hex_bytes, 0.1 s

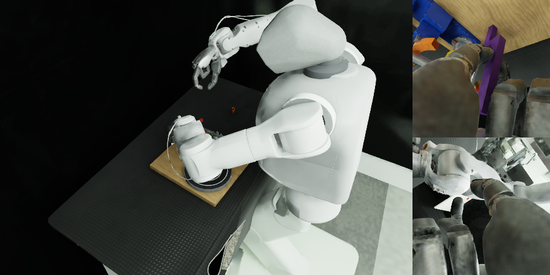R 5 734 998, 5 73 -68, 100 2 9, 21, tips -41 -82 195, -37 -107 193, -21 -77 97, -3 -80 91, 17 -87 79. L -88 1002 988, 15 97 21, -83 0 56, 10, tips -40 91 190, -39 107 190, -20 80 101, 0 82 92, 19 85 84. Camera 1086, 1 71 70, 100 -1 0

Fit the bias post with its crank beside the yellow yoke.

800800800800800800C3680080080080080080080080080080080080080080080080A7F48387D28027F2FFF800800800800800800800800800800800800800800800
